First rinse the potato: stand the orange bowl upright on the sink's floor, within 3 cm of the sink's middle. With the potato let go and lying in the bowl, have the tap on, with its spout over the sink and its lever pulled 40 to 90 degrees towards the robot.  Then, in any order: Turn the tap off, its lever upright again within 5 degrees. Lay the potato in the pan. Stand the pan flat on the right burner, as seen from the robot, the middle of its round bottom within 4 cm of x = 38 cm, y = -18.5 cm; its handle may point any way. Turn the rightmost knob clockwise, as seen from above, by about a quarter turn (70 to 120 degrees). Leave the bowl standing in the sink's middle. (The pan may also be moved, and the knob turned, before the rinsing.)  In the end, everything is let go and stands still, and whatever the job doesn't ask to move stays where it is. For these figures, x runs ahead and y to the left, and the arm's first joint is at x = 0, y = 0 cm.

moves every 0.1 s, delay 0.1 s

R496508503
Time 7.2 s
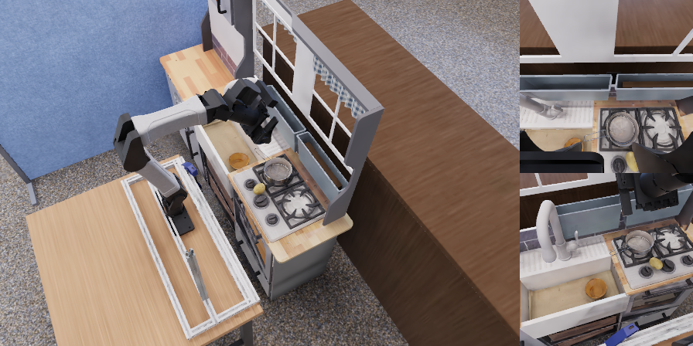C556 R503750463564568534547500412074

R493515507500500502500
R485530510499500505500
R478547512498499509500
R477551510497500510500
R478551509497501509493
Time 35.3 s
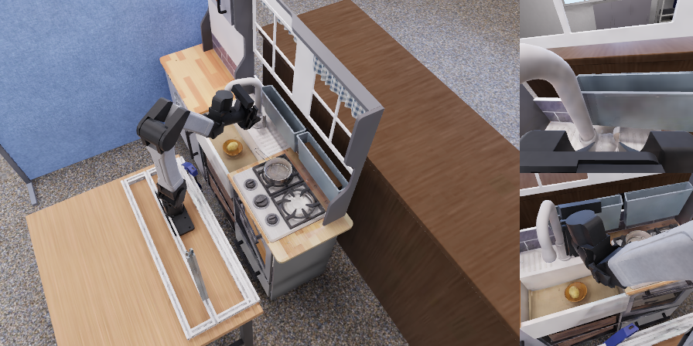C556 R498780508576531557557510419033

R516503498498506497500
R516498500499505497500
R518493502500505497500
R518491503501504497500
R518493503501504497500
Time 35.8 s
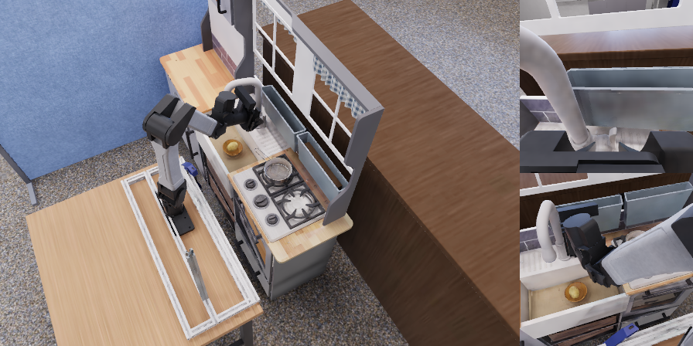C556 R501782510577531555556508417033

R516496500500504498500
R515496498500504498500
R513494497500504498500
R512494497500504498500
R511495496500504498500
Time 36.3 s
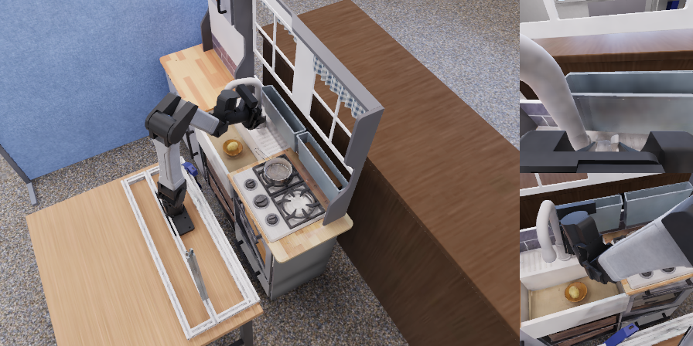C556 R502783511578531555555508417033

R511496496500504498500
R509497496500503498500
R506497497
R503497499
R502498500
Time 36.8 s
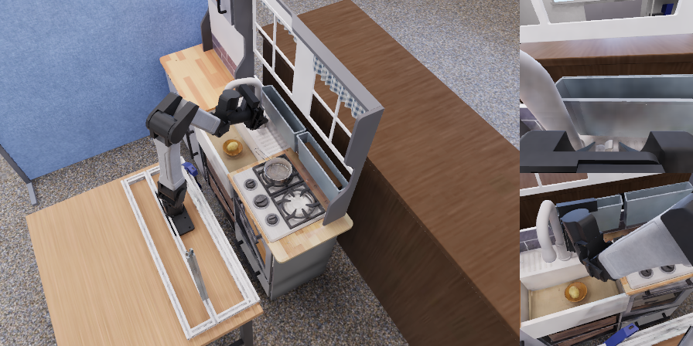C556 R504782510580530552553506415033

R501498501
hold
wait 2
R500500500500500500495
R499500500500500501495
R500500500500500501495
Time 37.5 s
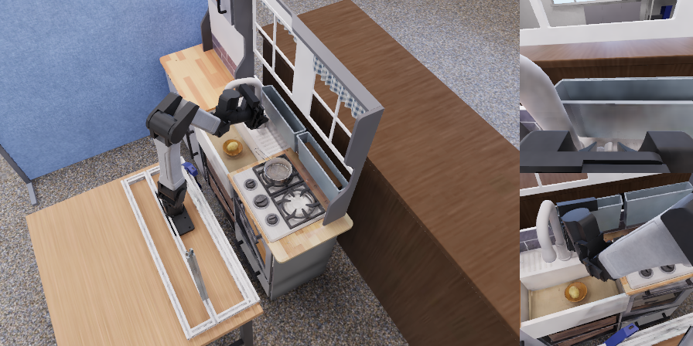C556 R505781510580529552553506415026

R500500500500500500495
R499501500500500501495
R499502500500500501495
R499502500500500501495
R499501500500500500495
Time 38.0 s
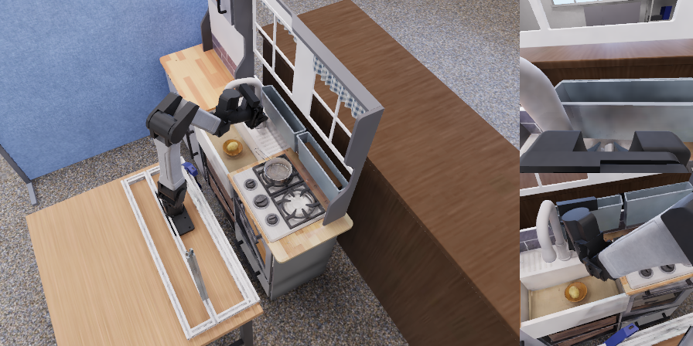C556 R505781510581529552552506415013

R498501501500499501495
R498501501500499501495
R498501501500500500495
R498501500500500500495
R499501500499499500495
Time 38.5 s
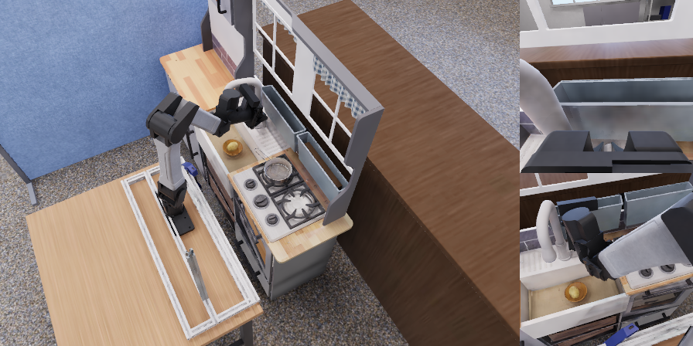C556 R505781510580529552552507415010

R494502497499499500508
R488502495
R484505491498498501500
R479507488498497501500
R481507489498497501500
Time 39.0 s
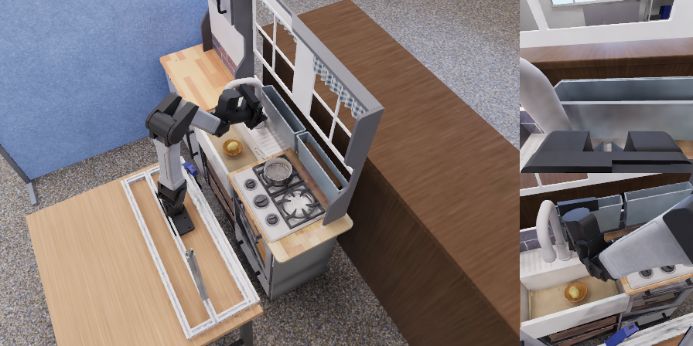C556 R504781509580530552553507415010

R482510489497497502500
R483511490496497502500
R481512489496497502500
R483512490496497501500
R484513491496497501500
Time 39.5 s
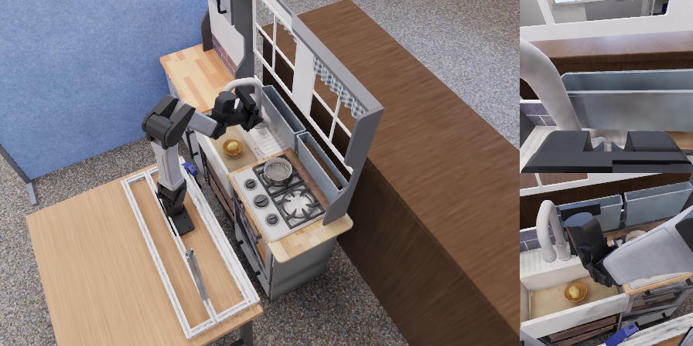C556 R501782507579531553554507416010

R485515491495498502500
R484517490495497502500
R483518490494497502500
R483518490494497502500
R486516491495498502500
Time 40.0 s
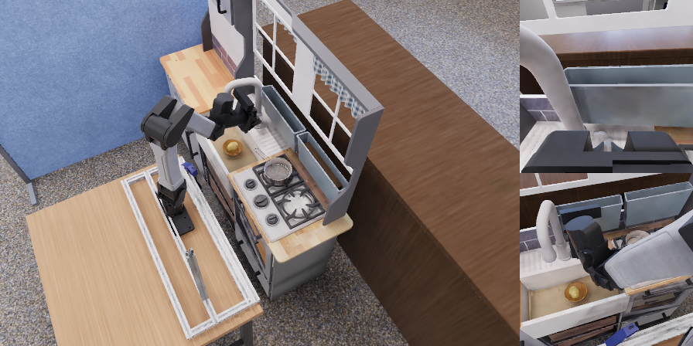C556 R499783507579531553554507416010

R487516492495497502500
R487515492495497502500
R487515492495497502500
R487515492495498502500
R491512494496498502500
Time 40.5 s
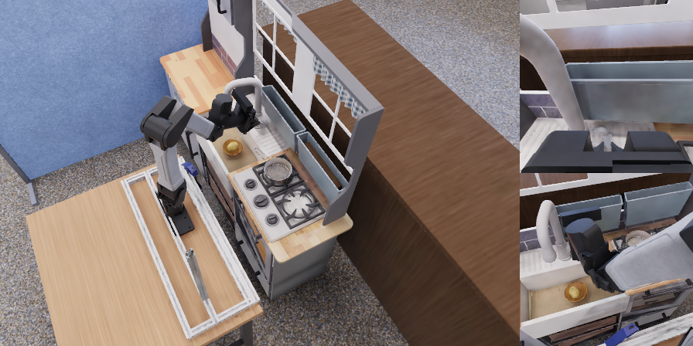C556 R497785505578533553555505417010

R496506496
hold
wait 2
R503492500502501499500
R506486502503501498500
R511481505505502497500
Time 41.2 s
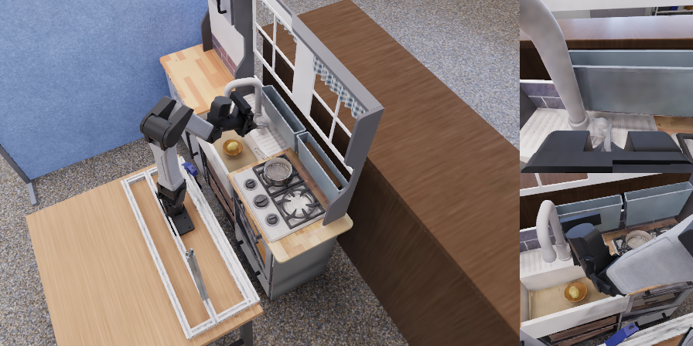C556 R496787505576536554556504417010

R517476508506503496500
R520475512507503496500
R524474514507504496500
R528473516507504495500
R526475516507504495500
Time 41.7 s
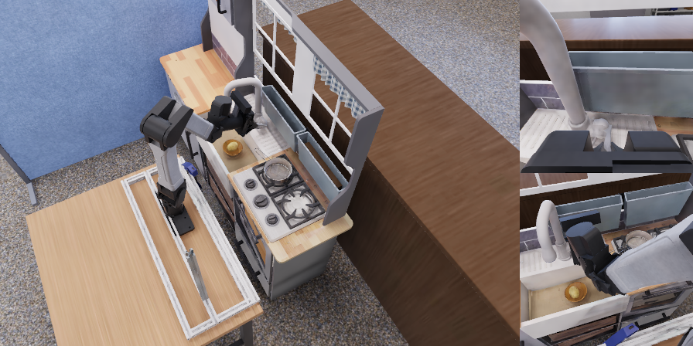C556 R497786506577535553555504417010

R524481514506503496500
R522486513505503497500
R523487513504503497500
R522490513504503498500
R521492512503503498500
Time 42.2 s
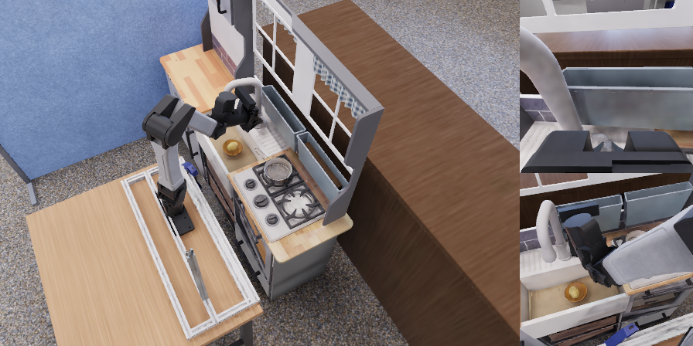C556 R501783508579532553554505416010

R518494510503503498500
R515495509503503499500
R513496508503502499500
R512496507503502499500
R512496507503502499500
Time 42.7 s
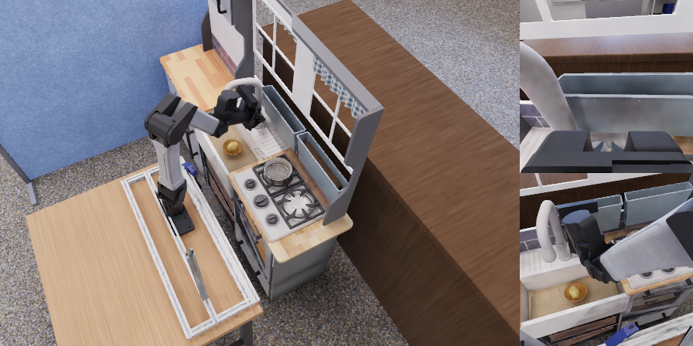C556 R503782509579531552553505416010

R512496507503502499500
R509497506
R504498503
R502498502
R501498501
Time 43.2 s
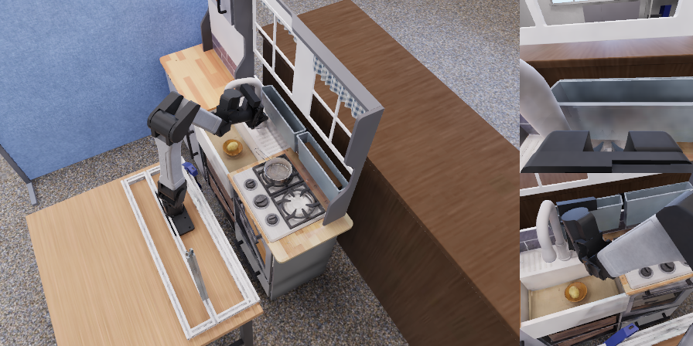C556 R506782510580530551552506415010

R501498501
R501498501
R501498501
R500498501
R500498501
R500498501
R500498501
R500498501
R500498501
R500498501500500500525
R500498501500500500525
R500498501500500500514
hold
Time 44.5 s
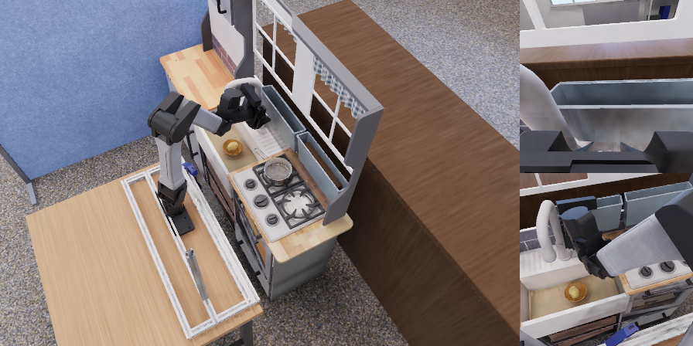C556 R506781511581529551552507415035

hold
hold
hold
R497499498
R495498497
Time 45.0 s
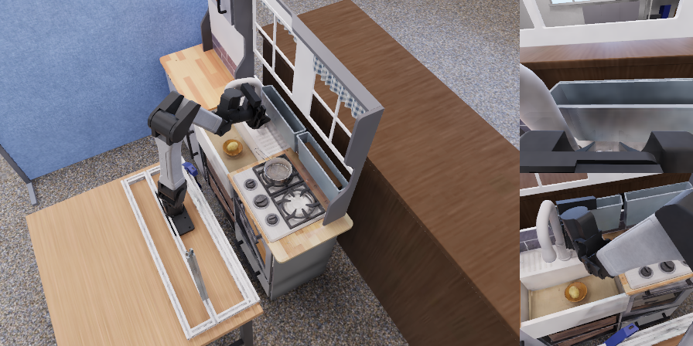C556 R506782511580530551552507415034

R490497494500499500500
R485496490500498499500
R476496485500497501500
R467497482499496504500
R461508482498495509500
R459517484499495512500
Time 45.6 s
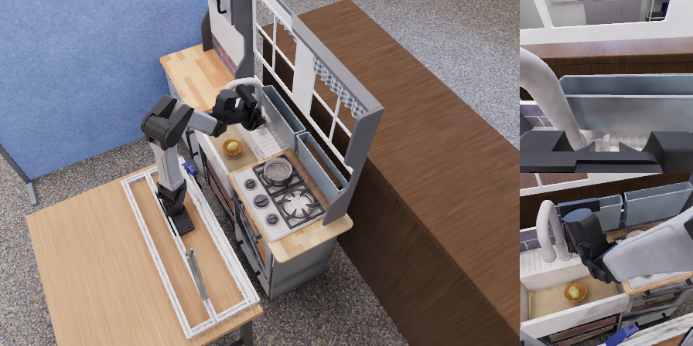C556 R499780506578534552553506416034

R464521487499496512500
R463527488499496513500
R462528489499496514500
R459532488499496515500
R467524491500497512500
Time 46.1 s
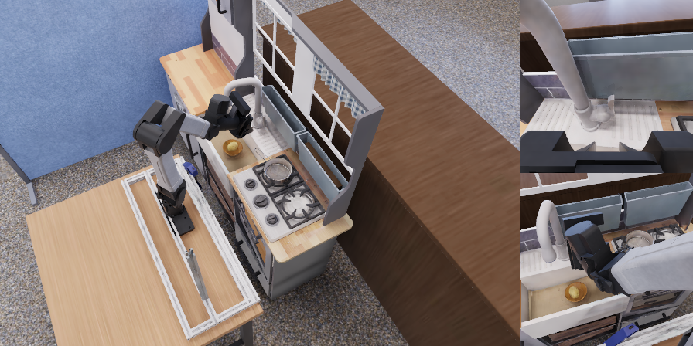C556 R487790502569549553555511417034

R467526492500497512507
R465528492499496512507
R460536491497496515500
R468530491497497512500
R472532493496497512500
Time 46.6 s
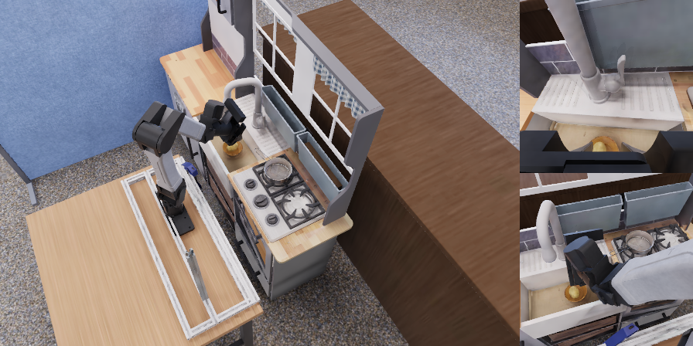C556 R477798501560558555557518420041

R473534493495497511500
R472536492494497512500
R474532492494497511500
R478526492495498509500
R484523494496498507500
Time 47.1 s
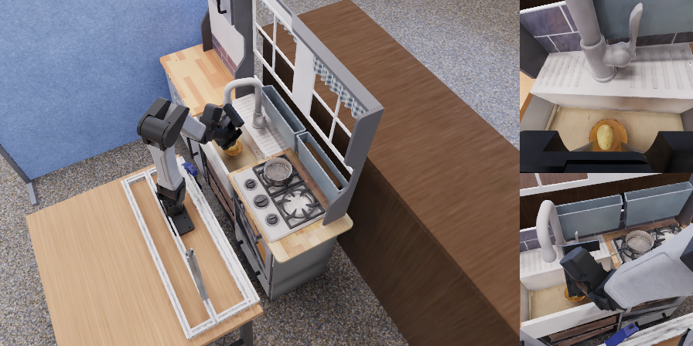C556 R471807501552567553556520420041

R488519496497499506500
R492517497498499505500
R494513500499499504500
R496511502499499503500
R498509504500499503500
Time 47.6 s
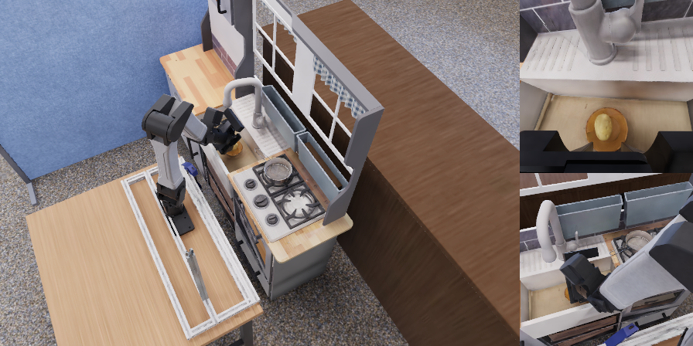C556 R468814499547573550556519419041

R500505506
R499502505
R499500504
R499499503
R500499503
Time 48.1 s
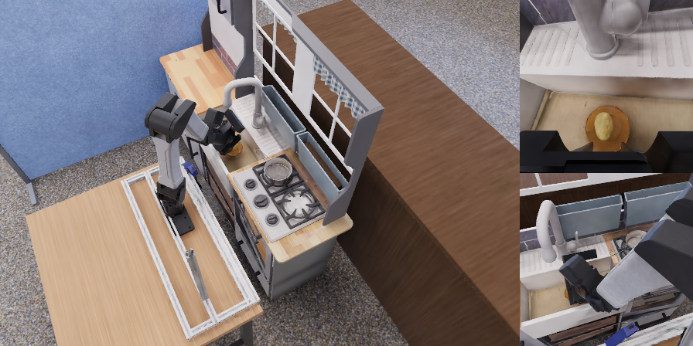C556 R468815500546573550557519420041

R500499503
R499500502
hold
hold
hold
hold
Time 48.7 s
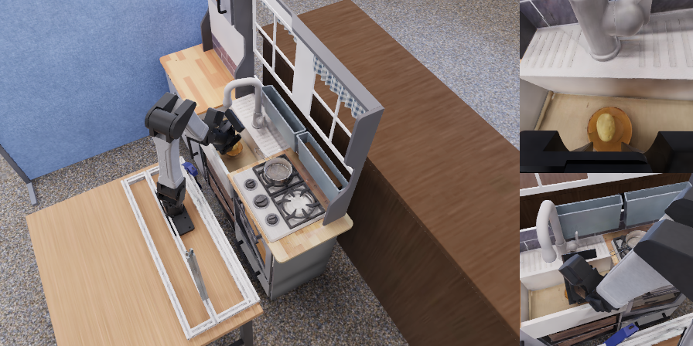C556 R468815501546573551557521420041

R502505503500498502500
R505510507501496504500
R508515511501494505500
R509516513501493506500
R507516512500493504500
R506517511498495503500
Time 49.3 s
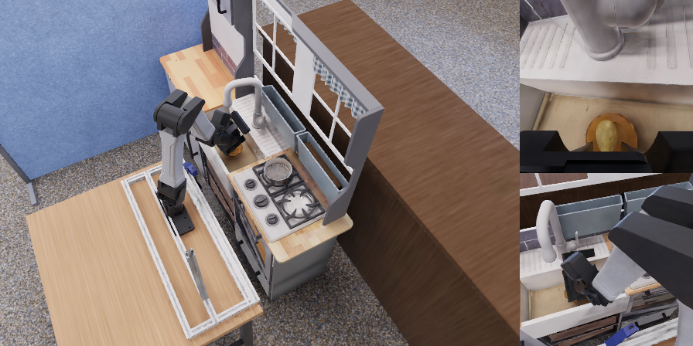C556 R471821505538575554558526423041

R503511507498496501500
R502504503
R501502498
R501502498
R501502498499499500495
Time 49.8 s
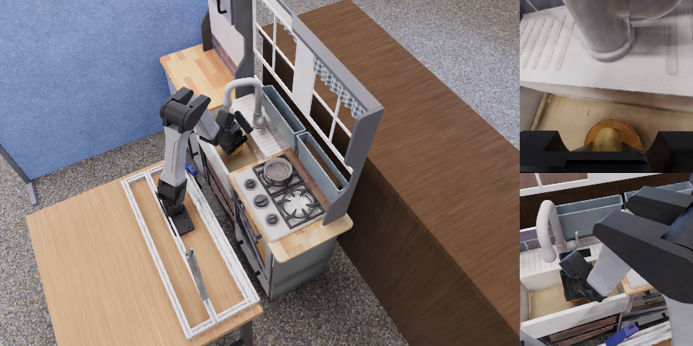C556 R471823508536576554559526424041

R501502498499499500495
R502501498499499500491
R502501498499499500491
R501500499499500500491
R500500499499500500491
